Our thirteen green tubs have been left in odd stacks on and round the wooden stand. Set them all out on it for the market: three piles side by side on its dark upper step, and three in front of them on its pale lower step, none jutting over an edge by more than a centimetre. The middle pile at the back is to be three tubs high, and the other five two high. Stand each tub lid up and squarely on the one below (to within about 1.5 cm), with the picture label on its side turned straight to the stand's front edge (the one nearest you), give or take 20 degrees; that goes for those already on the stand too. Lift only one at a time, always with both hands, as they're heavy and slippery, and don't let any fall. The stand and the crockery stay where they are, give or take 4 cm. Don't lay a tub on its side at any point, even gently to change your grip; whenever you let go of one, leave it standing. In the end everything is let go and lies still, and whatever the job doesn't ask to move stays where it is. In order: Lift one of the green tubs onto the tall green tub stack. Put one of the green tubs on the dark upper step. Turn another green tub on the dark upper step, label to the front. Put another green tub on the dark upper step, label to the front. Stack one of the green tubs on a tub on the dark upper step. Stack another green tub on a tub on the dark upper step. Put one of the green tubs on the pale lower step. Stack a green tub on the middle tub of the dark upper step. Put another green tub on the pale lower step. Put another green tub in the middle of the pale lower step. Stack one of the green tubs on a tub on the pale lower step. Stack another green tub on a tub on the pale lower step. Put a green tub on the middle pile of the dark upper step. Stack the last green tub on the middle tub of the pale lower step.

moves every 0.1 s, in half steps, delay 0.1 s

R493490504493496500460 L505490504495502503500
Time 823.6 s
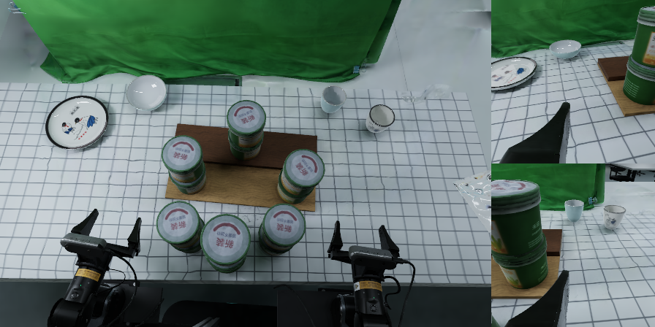C568 R574698291509528596600498491099 L429699295517528595598504481099

R485482510487492501460 L509478511489504505500
R472464520477484501460 L518460524482508509500
R462450529470478498460 L527450535476512511500
R453444542466472495460 L537444547471518511500
R449444551464470495464 L543446556470520512500
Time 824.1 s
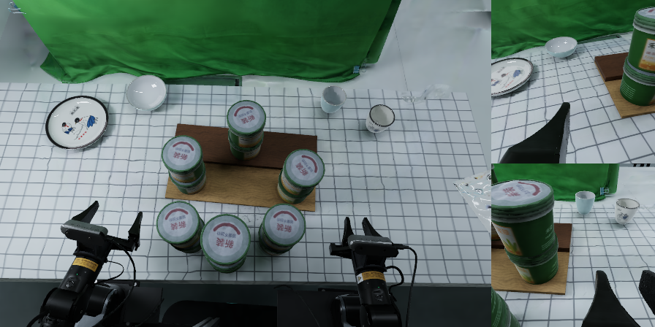C568 R570693294501541591600498499028 L431693299519538591597507476099

R449450554465468494480 L550452561470522509500
R450456555467468493500 L555460560474526507500
R459468543475472494500 L546474547479522504500
R460472545478474495500 L548478545481524503500
R457474548478472495500 L555480550479524501500
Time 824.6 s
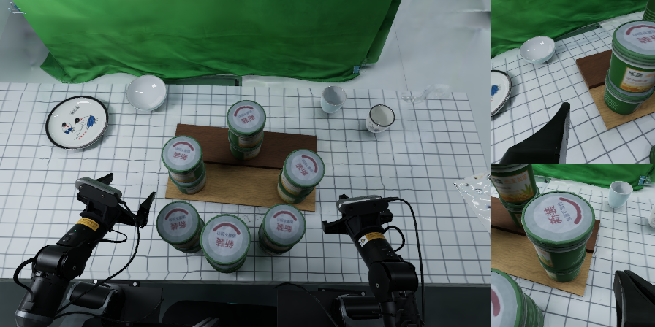C568 R560684305486560578598497520000 L441683310530554579591508460099

R460474549481474496500 L554480548482524502500
R457476551482472495500 L559482548484526501500
R452480554483470496500 L564486549484530501500
R453482553483470496500 L566488548486530500500
R451484557486468497500 L572488549488532500500
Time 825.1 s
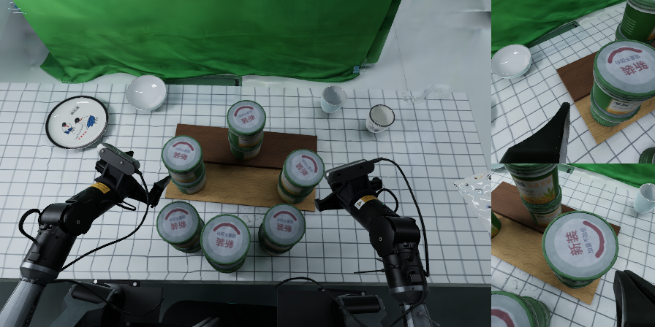C568 R552679315475571566593498537000 L451679321541563566583504444099

R450486560488466496500 L574490550490534499500
R450490560488466496500 L572490547492534498500
R449490561491464496500 L573492548493534497500
R447492562493464497500 L576496549495534496500
R449494561494464499500 L576496549497534495500
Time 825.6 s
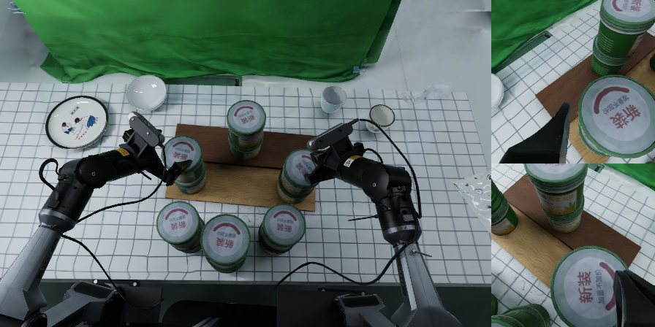C568 R543678329464577552583501556000 L465677332554566552569501427099

R447496562498464501500 L578498548498534494500
R447496562499464503500 L579496550500536493500
R447496562501464502500 L578498548501534490500
R462496541501474502500 L556500528500524493500
R465496534504476502500 L550500523502520492500
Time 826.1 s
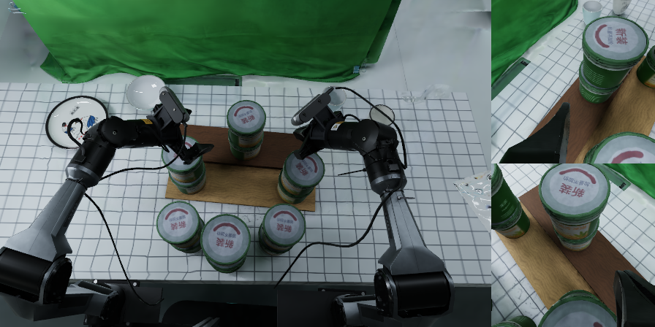C568 R534678343452578541567502574000 L480677343567564538550500413099

R467496533504478502500 L547498522502520492500
R465496534504478502500 L548498527504520491500
R469498529504482502500 L544500522502518492500
R473498522504484502500 L538500516501516494500
R480496513502488503500 L529498508500512496500
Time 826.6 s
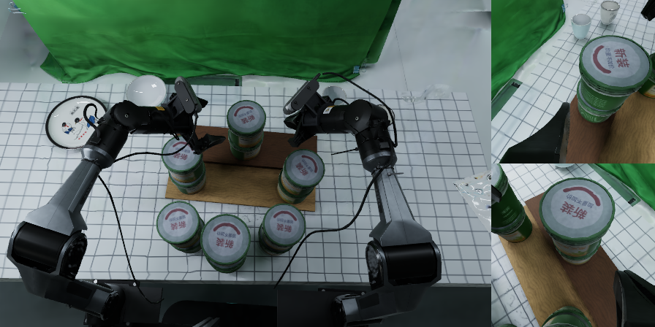C568 R529678350447576537559501581000 L486677349573560533541501409099

R483496511502488503500 L522498505500510496500
R483496511501490502500 L522500505500508496500
R483496511503490501500 L523500507500508493500
R484496512503490501500 L525500506500508493500
R483496511504490502500 L525500506501510494500
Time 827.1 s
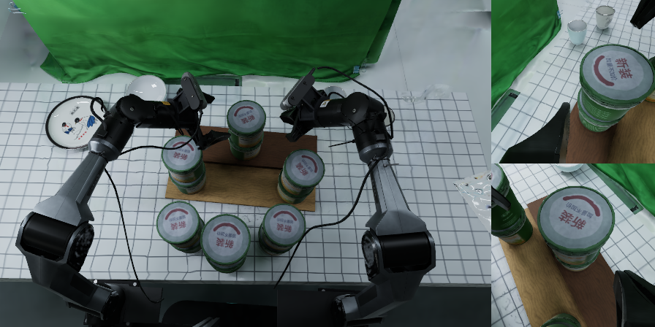C568 R527678353445575536555501584000 L490677351575558531537501407099

R484496508502490503500 L522500505500508496500
R486496504501492502500 L517500501498506497500
R488496500501494502500 L512500497498504497500
R492496498 L511500495498504497500
R492496498 L510500496
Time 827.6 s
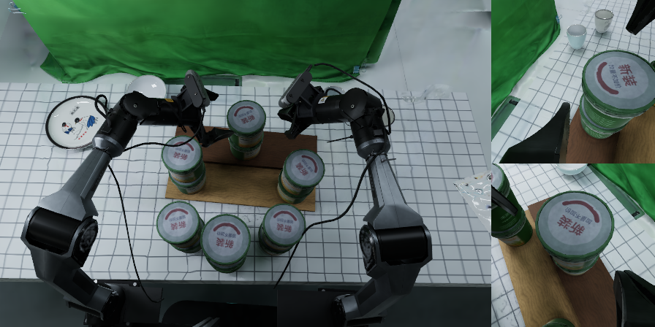C568 R526678355443574535552500585000 L491677353577557531536502407099

R493496497 L508500495
R493496497 L507500496
R493498497 L505500497
R494498499
hold
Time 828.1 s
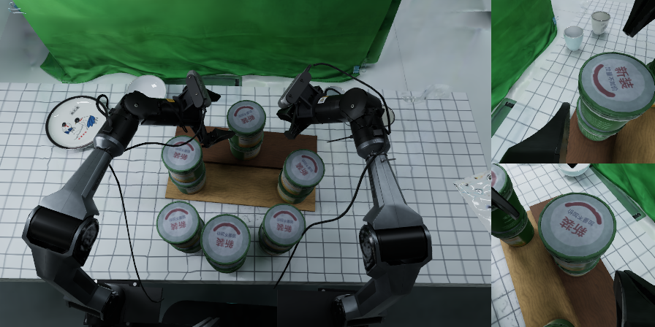C568 R525678354442574534551500586000 L493677352578556529534501406099

hold
hold
hold
R496516500500496500500 L507516500
R491534501498494501500 L514532500
R489552502498492501500 L526548500
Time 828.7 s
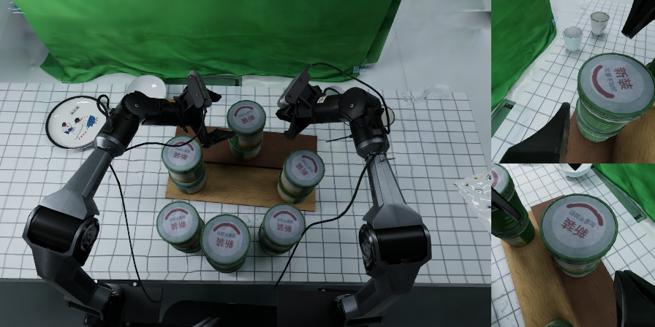C568 R525678354441574533549500587000 L493677352578556528533501406099

R488566503498492501500 L531558504
R489562505 L535552511
R487554506 L538542516500498500500
R489538505 L534530516
R489526505 L530520517
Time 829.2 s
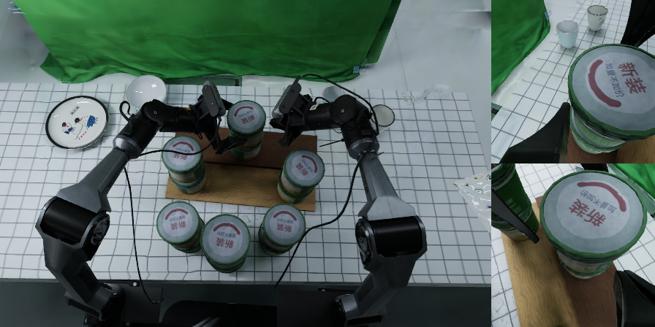C568 R521690354439574529544502590000 L502688352579556526532500405099

R488514503 L520506513502498499490
R487508501 L513502506502498499490
R483502496498500501500 L514492496502500496460
R480498494499500503500 L520484490502502496460
R482490495 L522474491504502495460
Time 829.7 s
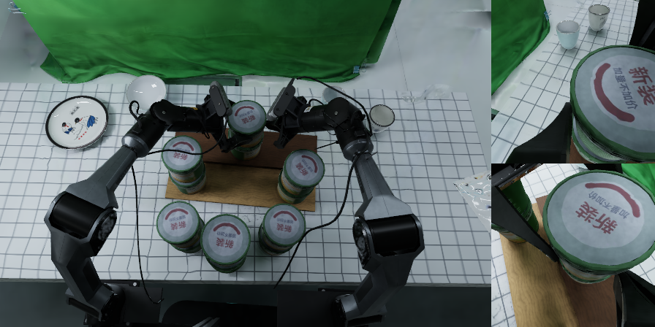C568 R519690354439573529544501590000 L504689354579556527532500405095

R481480496502500503500 L522462491506502491490
R481462496 L522442491506502491490
R481442496 L520422490507502493490
R479422482 L518398479506502491490
R480412468 L515382464506504491490
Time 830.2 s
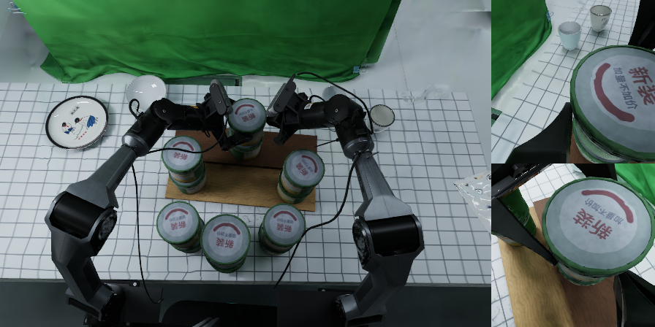C568 R519687355440573531545500589000 L504687354578556528533501405095

R475400438 L509368435506506491490
R473386416503500505500 L502358413508508490490
R471382395504502507500 L499356394508510490490
R469388384504502507500 L497362383506512491490
R471402376503504508500 L495376376504510491490
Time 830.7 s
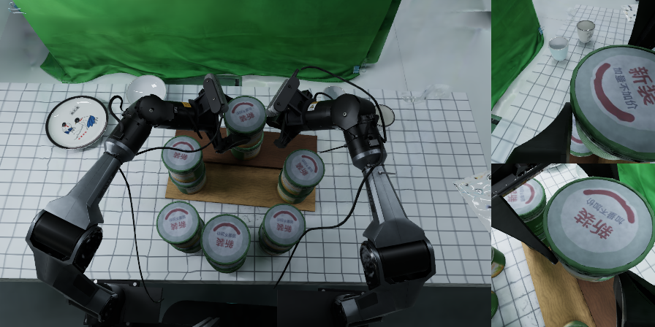C568 R517667341440573533547499588000 L502667341579556524528502404095

R472410373500504507500 L494386371502510492490
R475424386501502509500 L496400382502508492490
R476434399503502508500 L497410395504506491490
R478442410504502510500 L498420404504506491490
R482458438503502508500 L502436432504504491490
